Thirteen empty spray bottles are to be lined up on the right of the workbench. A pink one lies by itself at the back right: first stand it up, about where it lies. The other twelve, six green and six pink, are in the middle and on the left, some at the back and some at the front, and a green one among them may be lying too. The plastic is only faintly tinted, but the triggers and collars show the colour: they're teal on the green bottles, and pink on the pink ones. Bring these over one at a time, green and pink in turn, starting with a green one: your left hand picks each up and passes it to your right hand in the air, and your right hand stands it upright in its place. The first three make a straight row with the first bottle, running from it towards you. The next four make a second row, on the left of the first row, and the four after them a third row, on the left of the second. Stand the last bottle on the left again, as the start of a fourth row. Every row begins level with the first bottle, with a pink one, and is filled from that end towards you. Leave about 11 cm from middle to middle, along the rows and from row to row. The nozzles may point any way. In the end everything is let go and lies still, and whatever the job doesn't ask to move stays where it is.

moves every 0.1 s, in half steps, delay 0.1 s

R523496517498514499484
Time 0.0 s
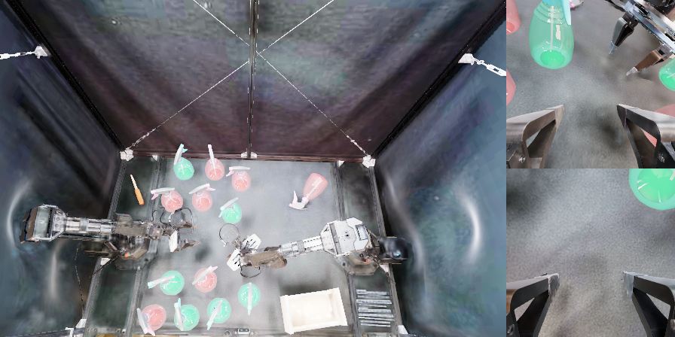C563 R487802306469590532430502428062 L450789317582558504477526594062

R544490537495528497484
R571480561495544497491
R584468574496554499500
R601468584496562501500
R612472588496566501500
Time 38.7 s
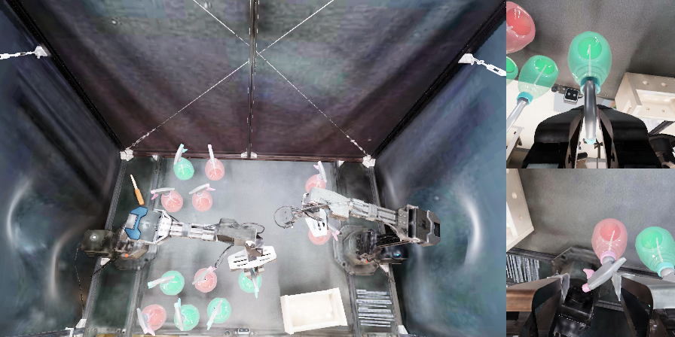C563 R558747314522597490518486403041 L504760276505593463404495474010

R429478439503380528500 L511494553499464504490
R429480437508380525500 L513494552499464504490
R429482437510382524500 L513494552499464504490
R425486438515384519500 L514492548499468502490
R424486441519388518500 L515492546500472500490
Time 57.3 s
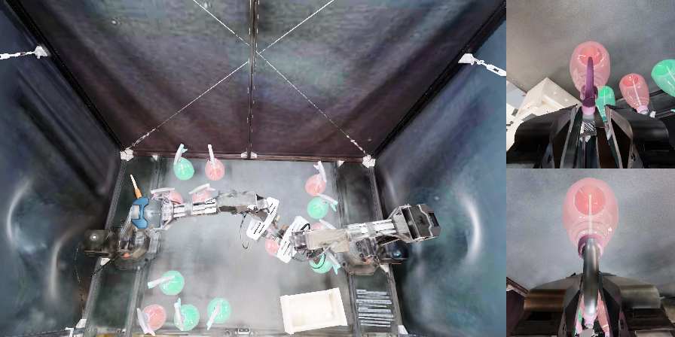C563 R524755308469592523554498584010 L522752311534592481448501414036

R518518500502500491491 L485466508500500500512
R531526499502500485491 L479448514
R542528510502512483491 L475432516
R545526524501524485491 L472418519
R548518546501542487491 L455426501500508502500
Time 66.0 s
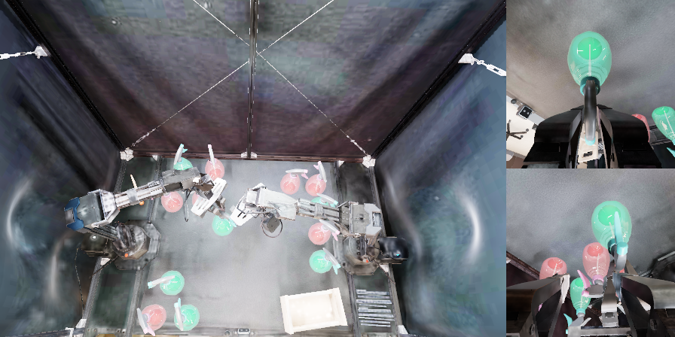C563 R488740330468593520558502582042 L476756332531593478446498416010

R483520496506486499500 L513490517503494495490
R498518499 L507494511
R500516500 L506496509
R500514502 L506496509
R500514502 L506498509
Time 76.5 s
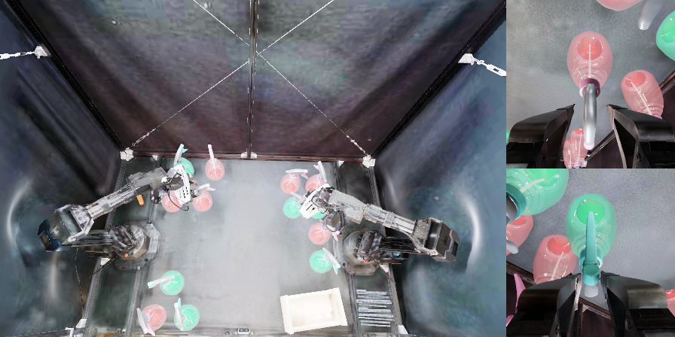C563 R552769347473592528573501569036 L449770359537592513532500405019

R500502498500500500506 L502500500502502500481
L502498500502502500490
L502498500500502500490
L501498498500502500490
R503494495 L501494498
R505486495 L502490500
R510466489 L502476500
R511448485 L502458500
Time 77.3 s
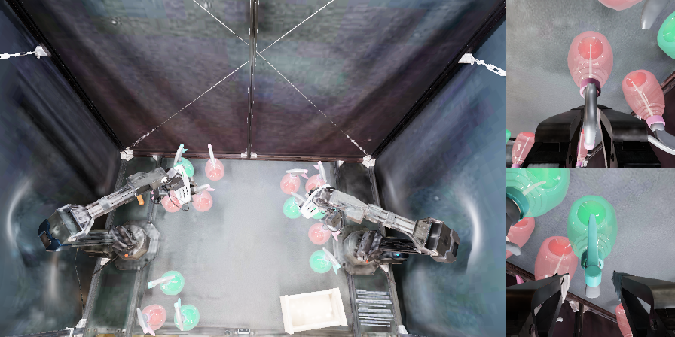C563 R554768347474592528573500568042 L448770359537592512532500405010

R512430481 L520450489502512500491
R511422479 L537448476501522498491
R478424470499492502500 L557456457500534498491
R448428463496488499500 L569462444498542500491
R412440452493482498500 L577466436500548500490
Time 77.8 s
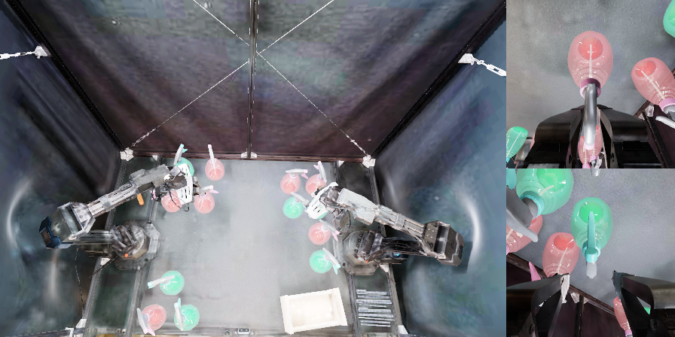C563 R554755342474593526571500570042 L456763353536593505516499401010

R392448446491480496500 L582468430500550500491
R374454440493478498500 L583468428500550498491
R363458439496480499500 L584470424499552496490
R358464434500480502500 L582470424501550494491
R356466435503482503500 L582470424501548494491
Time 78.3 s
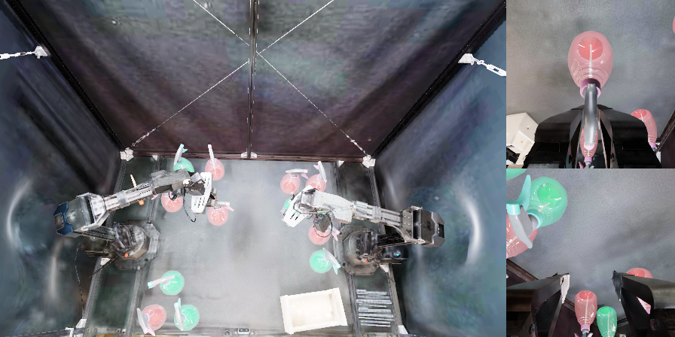C563 R527748330475595518560501580042 L473759338534593490479498402010

R363468437506486507500 L577470427502544493491
R370470439506488509500 L573472430502542491491
R388472447507490511500 L563472439502536491491
R405472456507492513500 L553474446502530491491
R442474473505496511500 L533476467502518491491
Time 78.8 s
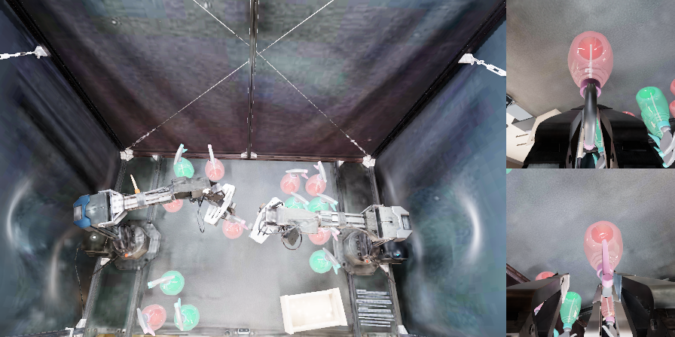C563 R503746319471594519553499585042 L486757325532593482454499411010

R473476484502498508500 L517478484500510492491
R493476496501500506500 L509478494501504494491
R495478497 L506480499501502494491
R497478497 L504480499501502494491
R497476495499500506500 L504482499
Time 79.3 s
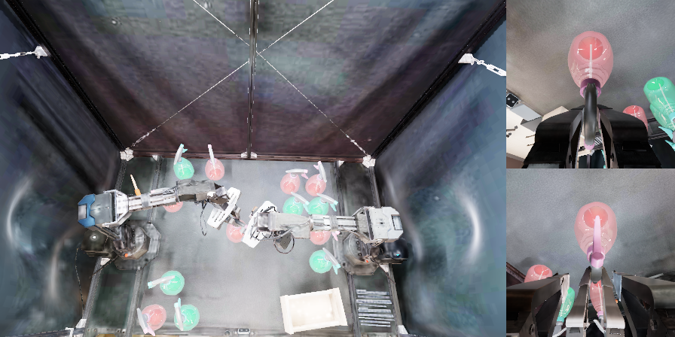C563 R498746317470593521553498585042 L489757322532593480449499414009

R498478492499500506500 L504482499
R499476494499500506500 L504482499
R499478494499498506500 L504482499
R499478494501498506500 L504482499
R499478494499498506500 L504482499
R499478494 L502484500
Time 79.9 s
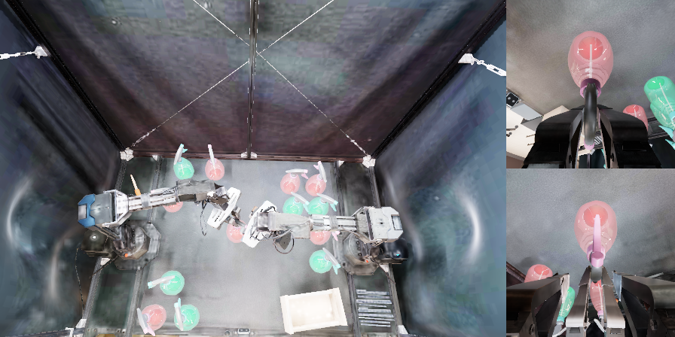C563 R498746317470593521553498585042 L489757322532592480449499414009

R499478494 L500486500
R499478494 L500488500
R499480494 L500490498
R499480494 L500488500
R499478494 L500488500
R499478496 L500488500
R499478494 L500488500
R499480496 L500490500
R499480496 L500490498
R501484498 L500490498
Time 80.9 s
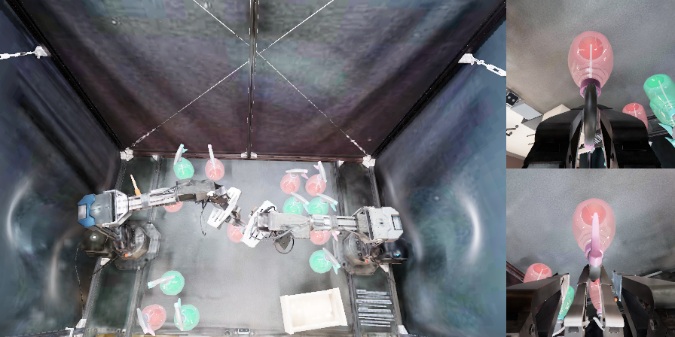C563 R497745317468593521553499585042 L489756322533592480449499414009

R501492498 L498490500
R501494498 L498490500
R501496498 L498490500
R501494498 L500490498
R498508499 L500490500
R494524501502500501500 L500490500
R491544504 L498490500
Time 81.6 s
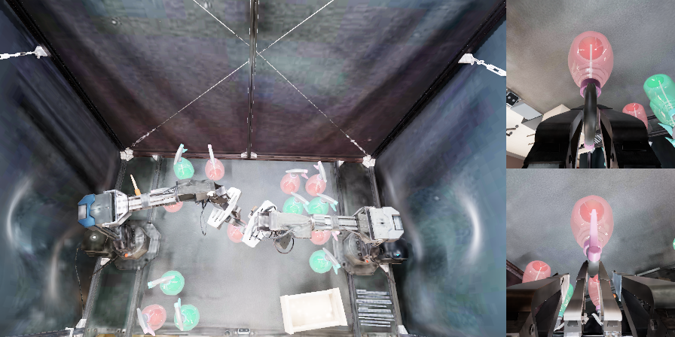C563 R496744317467592521553500585042 L489756322533592480449499414009

R492556508501504498500 L498490500
R490560509 L498490500
R490562511 L500490498
R493552512 L500490498
R497544513 L498490500
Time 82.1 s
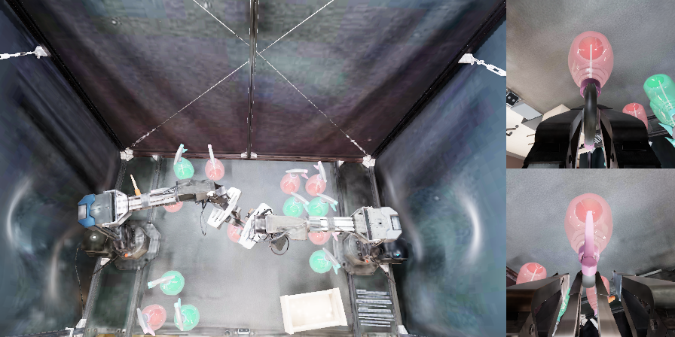C563 R493752317465591521552500585042 L489756322533592480449499414009

R501532512501502496460 L498490500
R503526512501502496460 L498490500
R505522511501502496472 L498490500
R506520507499502496489 L502490500
R506518507501502496490 L502490500
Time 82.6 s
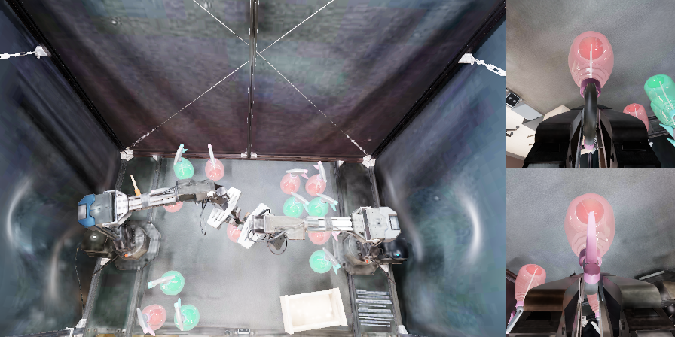C563 R493754318465591521553500585011 L489756322532592480448499414009

R506518507501502496490 L502488500
R506518507 L502488500501500498525
R505518505 L502488500501500498525
R505518505 L500490500501500498519
R505518505 L500494498
R505516505 L498496499
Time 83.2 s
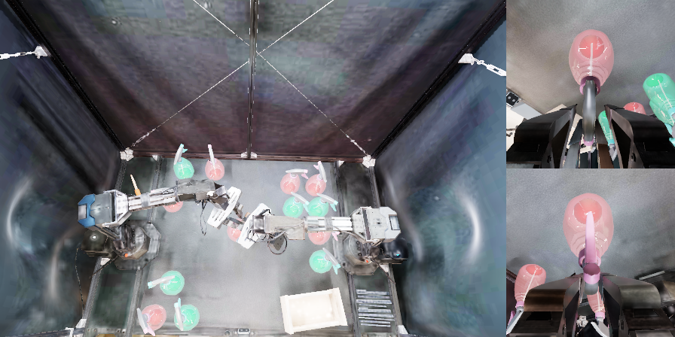C563 R493754318465591521553500585010 L490755322533592480448500414033

R505516505 L498494500
R505516505 L498494499
R505514505 L496486501501500498519
R503514505 L492480502501500498519
R518516500499500494490 L485460508501500498511
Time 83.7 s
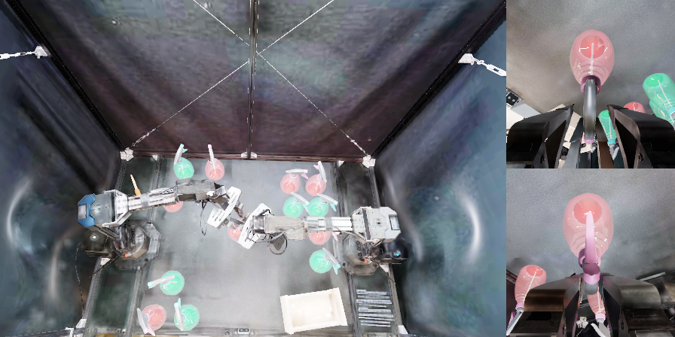C563 R493755319465591522553500585010 L489755322533592480448500414045

R534522496500500492490 L480446511
R554516493498502492490 L475434516
R566506492499504496490 L474430519
R576502491500508498490 L458446496507522502500
R581504494500510498490 L442466473512544507500
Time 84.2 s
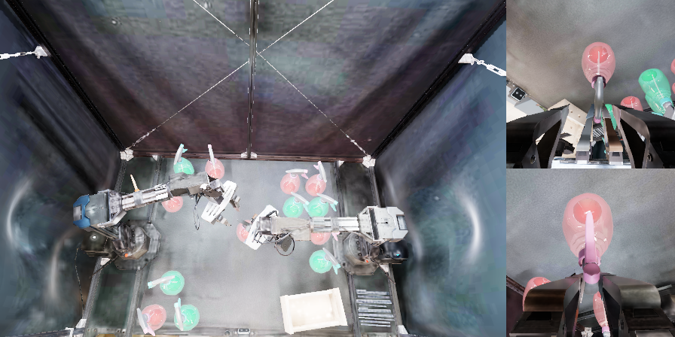C563 R504758318470593521555498583010 L484743324533592480445501416051

R588504497500510498490 L424490444517570510500
R590506498500512500490 L413504423519588512500
R593508500500512500490 L401520409518604514500
R593510500502512500490 L396530404515612517500
R593512502502512500491 L390538404509620518500
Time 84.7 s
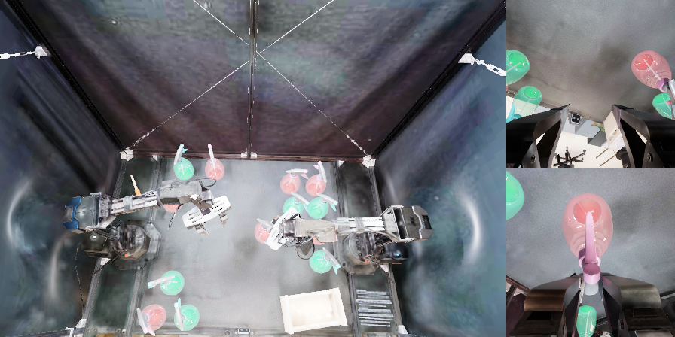C563 R523758317471593524563499578010 L467743307511597478404504472051

R591514502502510500491 L387542402504624517500
R592518504500510500491 L388542406498624517500
R588522505500512500490 L389542408494622516500
R582526507500512500491 L393540417487614515500
R578530506501510498490 L398538422485610514500
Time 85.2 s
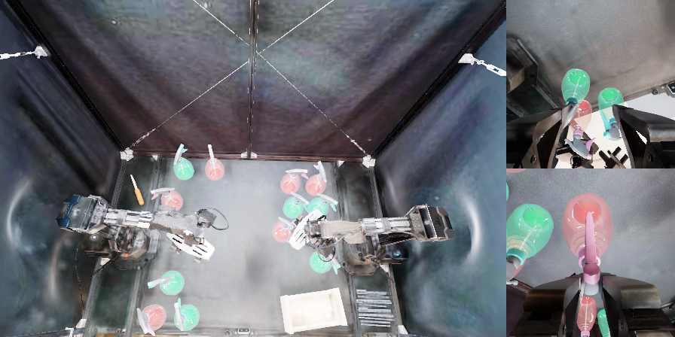C563 R541759318470592526570502572010 L445752285480596481422496563051

R567532504501508496491 L412534435484592512500
R559534506502506493491 L423528445484578512500
R536526503502504493491 L452518471492546508500
R517520502502502493491 L475510490497520505500
R506516501501500494491 L490508502
